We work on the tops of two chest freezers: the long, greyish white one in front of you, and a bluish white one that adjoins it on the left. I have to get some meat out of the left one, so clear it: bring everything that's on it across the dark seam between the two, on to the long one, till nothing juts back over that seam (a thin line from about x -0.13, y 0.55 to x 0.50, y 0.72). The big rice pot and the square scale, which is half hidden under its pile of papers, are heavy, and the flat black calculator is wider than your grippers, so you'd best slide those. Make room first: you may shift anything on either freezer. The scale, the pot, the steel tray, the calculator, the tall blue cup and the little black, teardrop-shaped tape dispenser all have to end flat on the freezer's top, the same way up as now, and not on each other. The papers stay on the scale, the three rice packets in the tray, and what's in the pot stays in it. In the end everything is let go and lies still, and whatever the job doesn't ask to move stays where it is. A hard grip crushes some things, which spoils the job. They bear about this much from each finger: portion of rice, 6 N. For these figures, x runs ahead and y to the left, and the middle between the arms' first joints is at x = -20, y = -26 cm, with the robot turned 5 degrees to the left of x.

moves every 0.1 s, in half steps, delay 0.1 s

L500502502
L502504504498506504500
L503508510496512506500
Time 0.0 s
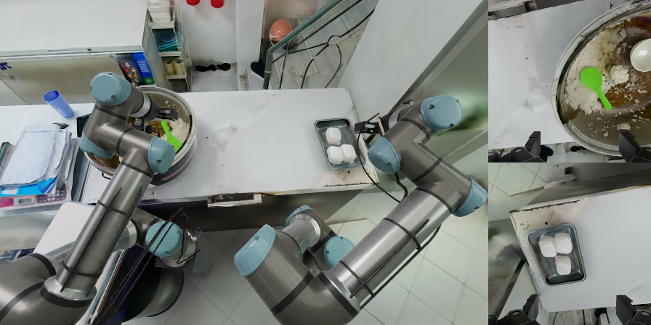C562 R610667375505588547400500509088 L430671391505589545400501509088

L505516518493520512500
L504522526491528515500
L505528534489536517500
L505536540486544521500
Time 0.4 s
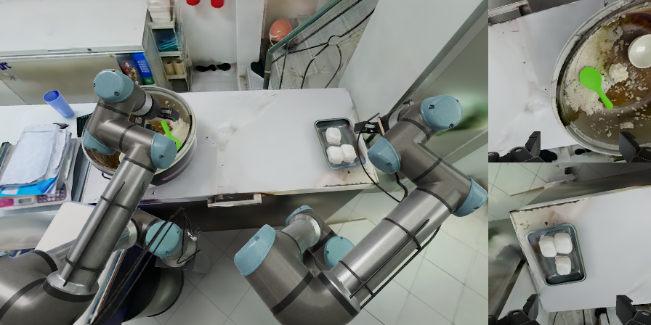C562 R610667375505588547400500509088 L431674393504591542402496520088

L505542546484552523500
L504550552482558523500
L504556558480564523500
L503562562480570523500
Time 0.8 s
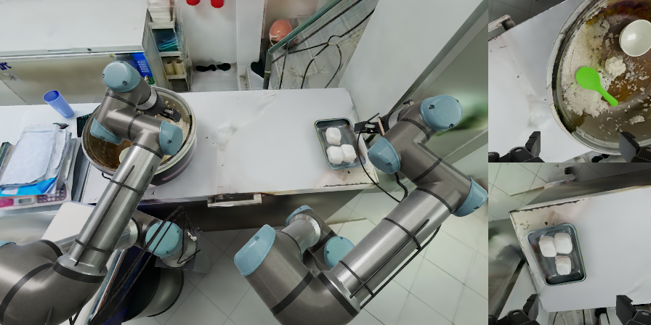C562 R610667375505588547400500509088 L431679398504594535409489539088

L501568564478572520500
L499574566479576518500
L495578566479576516500
L493582566479578514500
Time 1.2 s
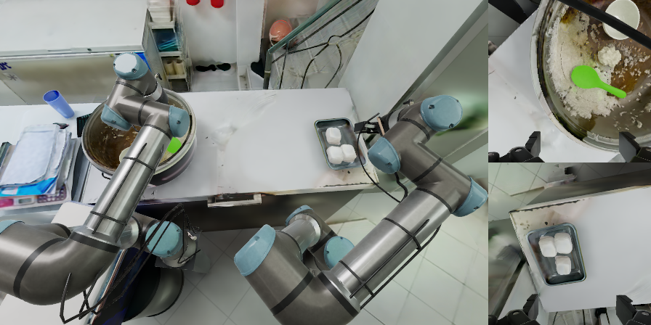C562 R610667375505588547400500509088 L431687406505597525426487566088

L489584563479578512500
L487586561479576509500
L486586557481572507500
L486584553482568503500
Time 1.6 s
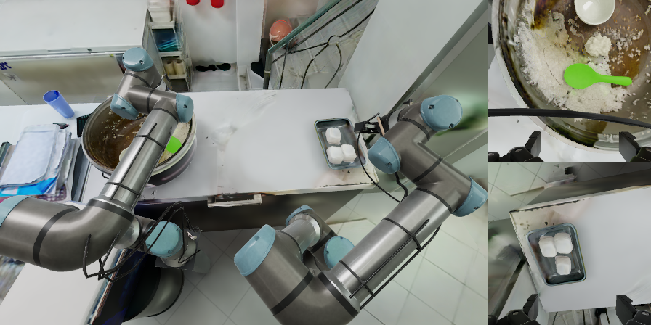C562 R610667375505588547400500509088 L430697413506599514451490587088

L486580549484564501500
L485574545486558499500
L485568539488552497500
L488558531490544497500
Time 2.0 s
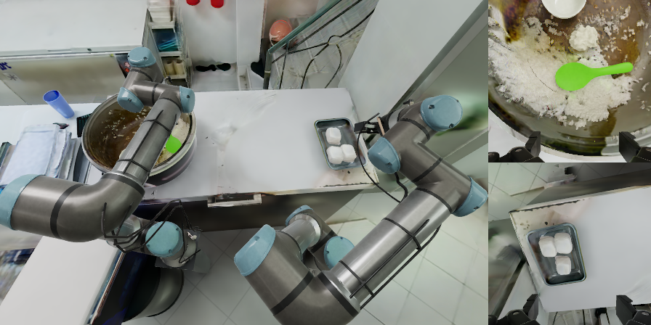C562 R610667375505588547400500509088 L429706419509599506476496597088

L490548525492534497500
L493534518494524498500
L495522512496516498500
L497512508498508498500
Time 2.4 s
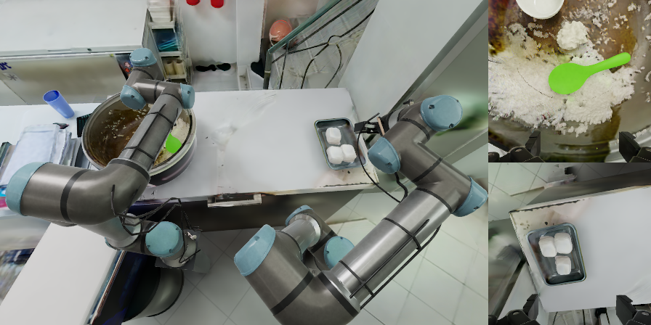C562 R610667375505588547400500509088 L428712422510599501489500599088

L498506504
L498504502
hold
hold
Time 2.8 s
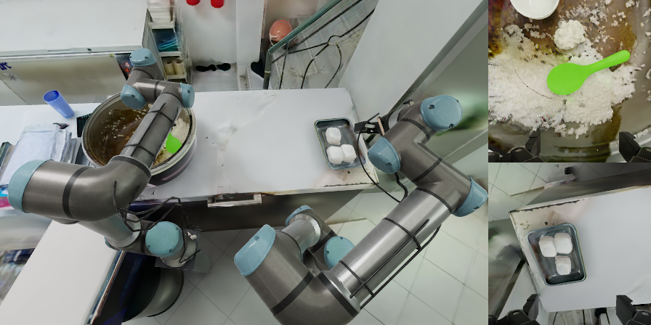C562 R610667375505588547400500509088 L427713422511599501491500600088

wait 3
L504512500
L506522500
L508534501
L510542501500498502500
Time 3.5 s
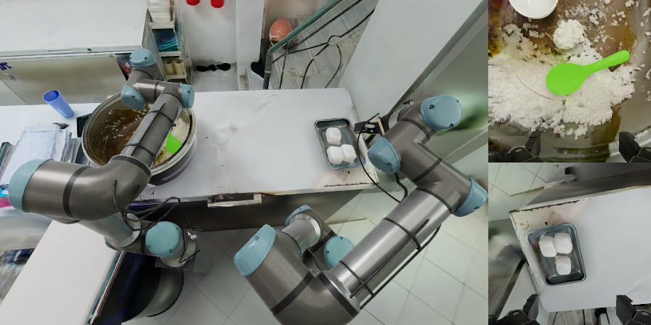C562 R610667375505588547400500509088 L428715423511599501491500600088

L512548501
L510542501
L510542499
L510544499
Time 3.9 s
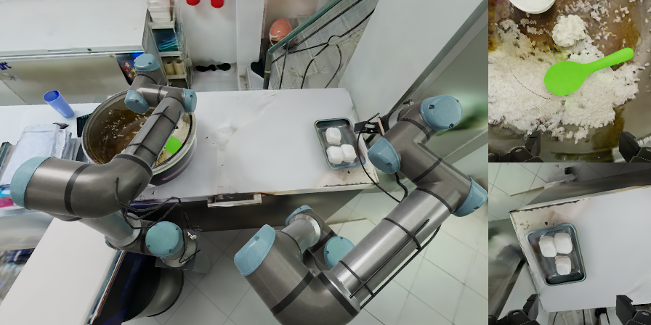C562 R610667375505588547400500509088 L429719423510599501490500599088

L510548499
L512550499
L512550499
L510542499
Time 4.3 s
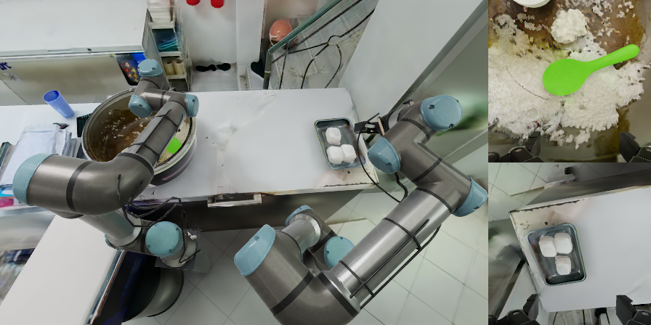C562 R610667375505588547400500509088 L430725423510599501490500599088

L512530501
L514520501
L518510501
L520506501
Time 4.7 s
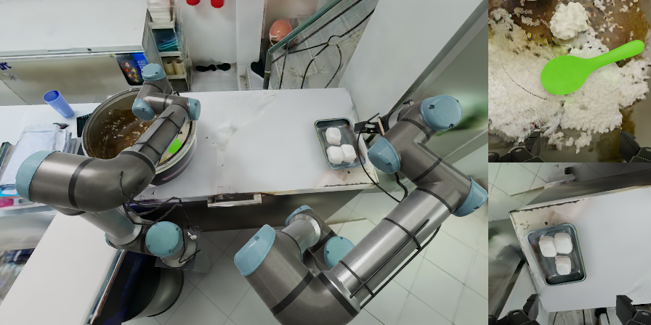C562 R610667375505588547400500509088 L431728423510599501490500599088

L520502499
L520502499
L520502499
L522500500
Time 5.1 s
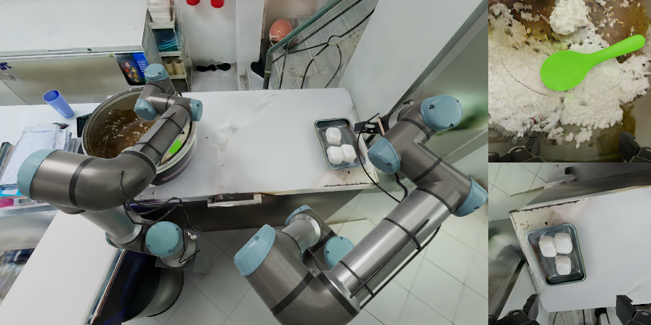C562 R610667375505588547400500509088 L434728423510599501490500599088

L522502502
L524502502
L526502502
L528502502
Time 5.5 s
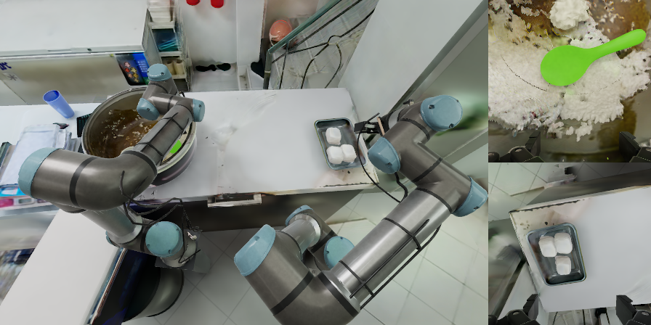C562 R610667375505588547400500509088 L437728423510599501490500599088

L530500502
L532500502
L542498503
L544498503
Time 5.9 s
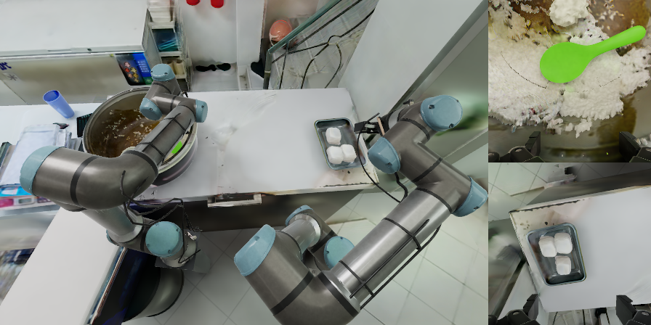C562 R610667375505588547400500509088 L439728424510600501490500599088

L548498506
L550498506
L542498503
L544498503
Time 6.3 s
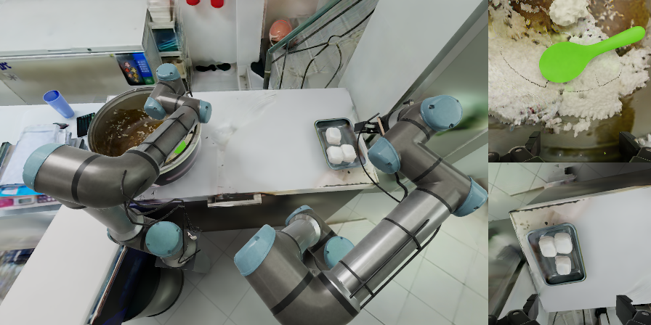C562 R610667375505588547400500509088 L445728424510600501490500599088

L544496503
L540496503
L544496503
L546498505
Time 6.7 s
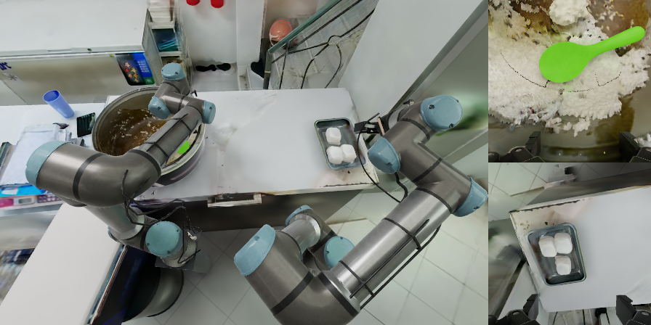C562 R610667375505588547400500509088 L448728425510600501490500599088

L542498503
L544498505
L546498503
L542498503
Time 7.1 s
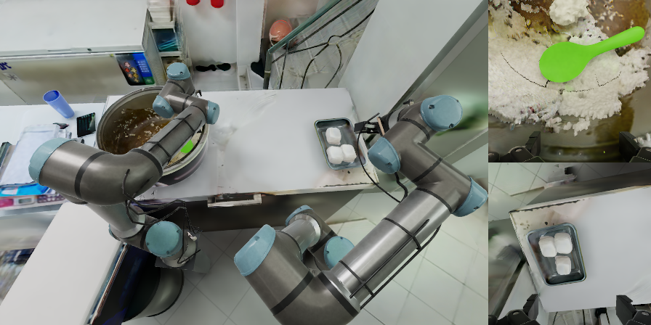C562 R610667375505588547400500509088 L453728425510600501490500599088

L544496503
L546496503
L542496503
L544496505
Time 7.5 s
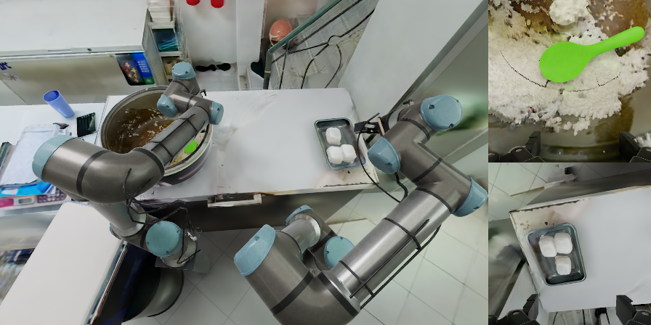C562 R610667375505588547400500509088 L457728426510600501490500599088

L546498505
L542498503
L544498503
L546498503
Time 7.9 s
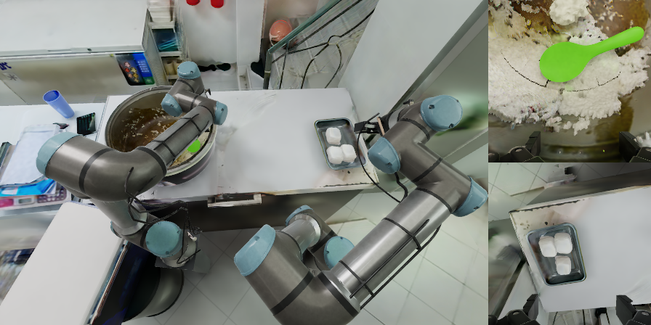C562 R610667375505588547400500509088 L462727426510600501490500599088

L542498503
L544496503
L546496503
L542496503
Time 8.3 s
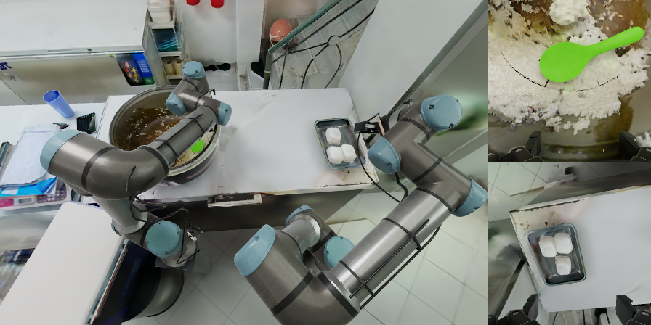C562 R610667375505588547400500509088 L466727427510600501490500599088

L544496503
L546496503
L542498503
L544498503
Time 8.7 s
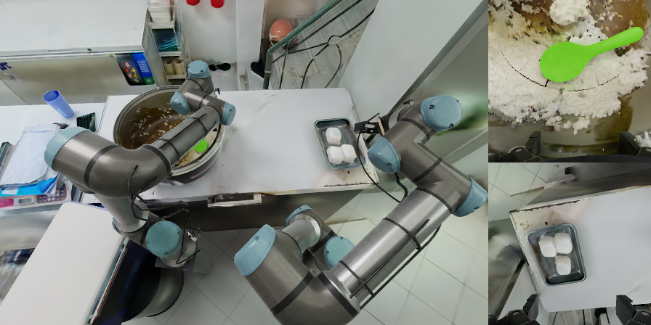C562 R610667375505588547400500509088 L471727427510600501490500599088

L548498504
L542498503
L544496503
L546496503
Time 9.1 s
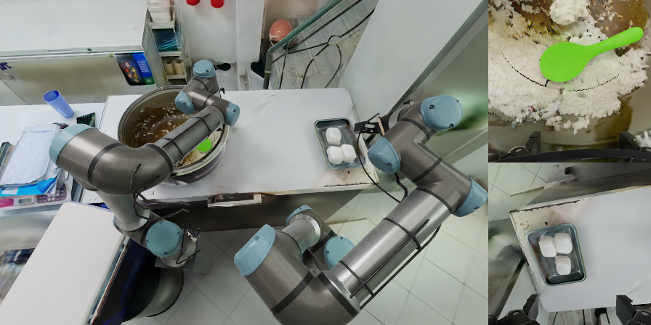C562 R610667375505588547400500509088 L476727428510600501490500599088

L542496503
L544498503
L546498503
L542498503
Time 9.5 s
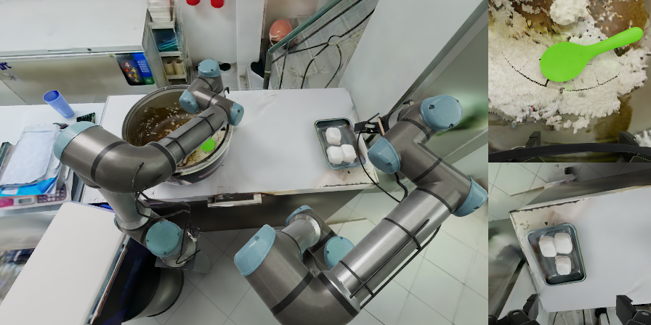C562 R610667375505588547400500509088 L480727428510600501490500599088

L544498503
L548496504
L542496503
L544496503
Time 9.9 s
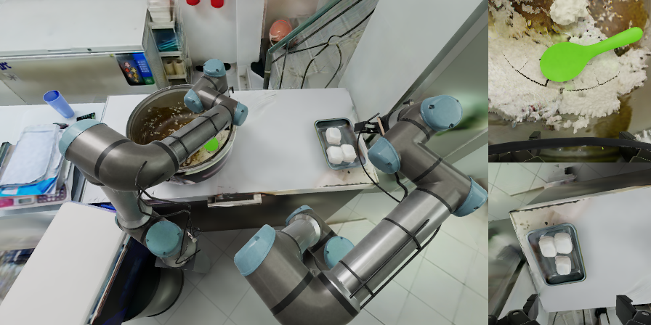C562 R610667375505588547400500509088 L485726429510600501490500599088

L546496503
L542498503
L544498503
L546498503
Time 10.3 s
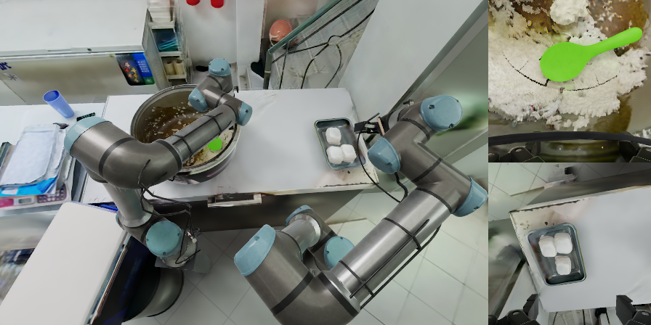C562 R610667375505588547400500509088 L490726429510600501490500599088

L542498501
L544496501
L546496501
L542496501
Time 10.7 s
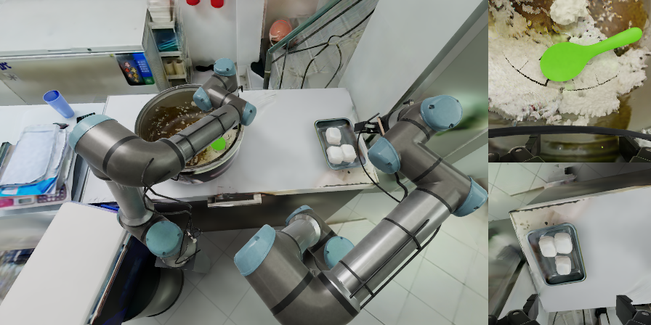C562 R610667375505588547400500509088 L494726430510600501490500599088

L544496503
L546498503
L542498503
L544498503
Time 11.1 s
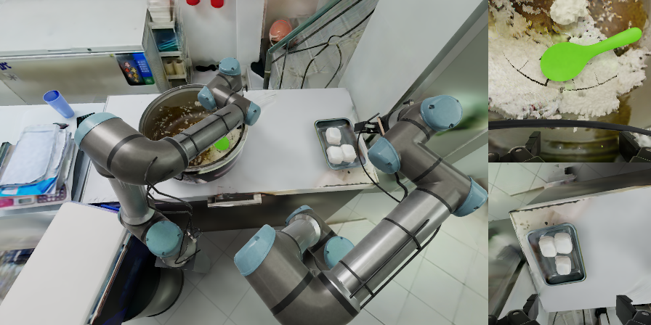C562 R610667375505588547400500509088 L499726430510600501490500599088

L548498504
L542498501
L544496501
L546496501
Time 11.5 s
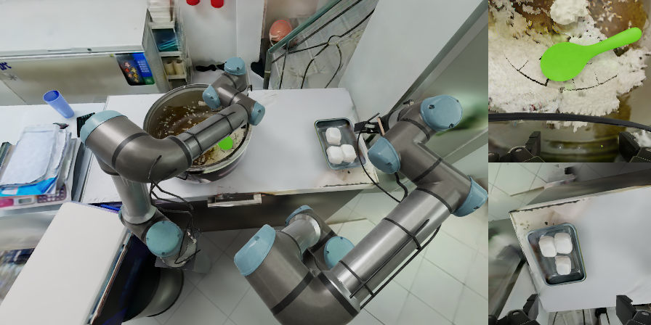C562 R610667375505588547400500509088 L503726431510600501490500599088

L542496501
L544498503
L546498503
L542498503
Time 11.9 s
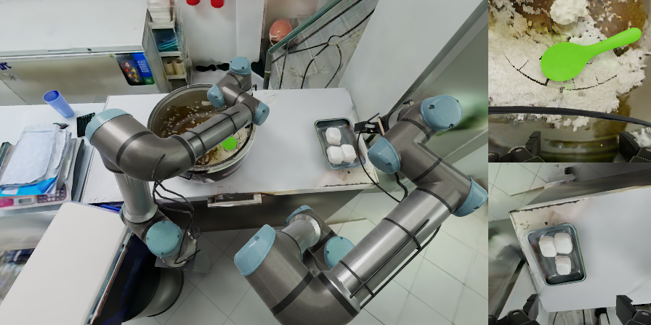C562 R610667375505588547400500509088 L508725431510600501490500599088

L544498501
L546496501
L542496501
L544496501
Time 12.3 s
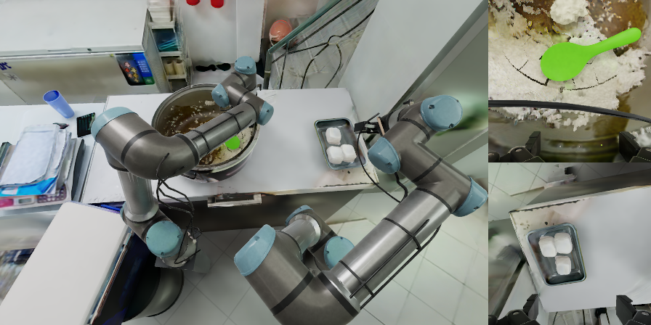C562 R610667375505588547400500509088 L512725432510600501490500599088

L546498501
L542498501
L544500501
L554500502
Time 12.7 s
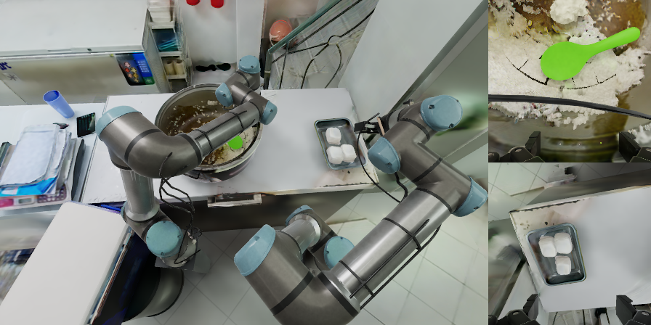C562 R610667375505588547400500509088 L515724432510599501489500599088

L552500502
L556500502
L558502500
L550502500
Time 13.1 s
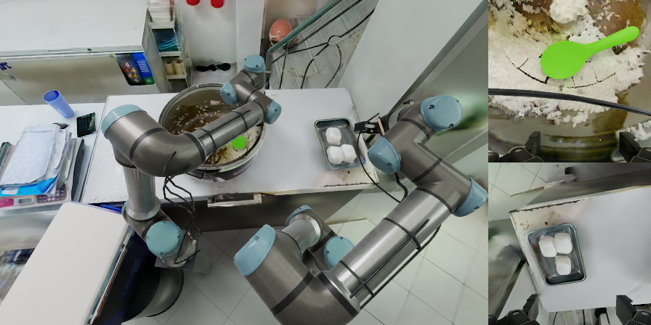C562 R610667375505588547400500509088 L519724433510599501489500599088

L560502500
L562502499
L552500500
L540488499
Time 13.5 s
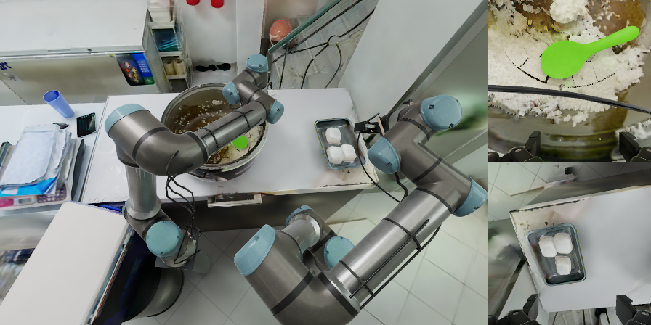C562 R610667375505588547400500509088 L522724433510599502489500599088

L526474496
L513438493
L493406491
L473380492
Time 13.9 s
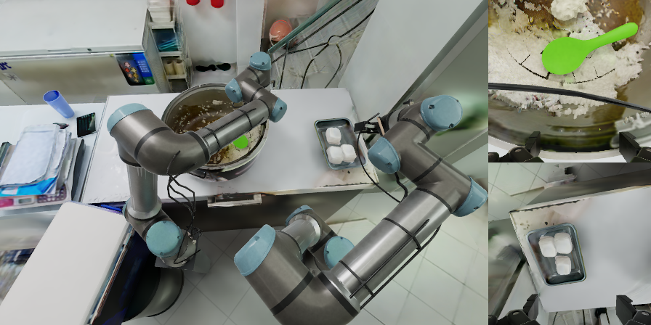C562 R610667375505588547400500509088 L524720433510600501490500599088

L464360493
L454358495
L448362492
L458396493
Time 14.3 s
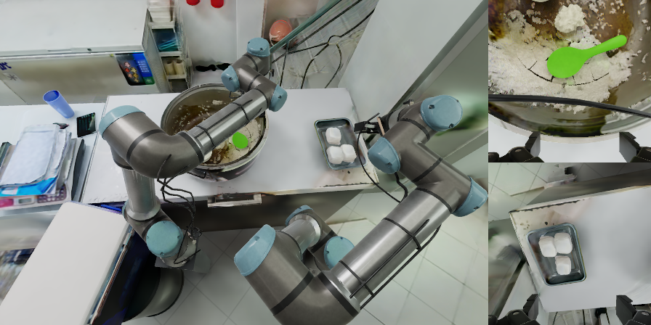C562 R610667375505588547400500509088 L520704432510600501490500599088

L468428494
L482458497
L490478497
L500500500
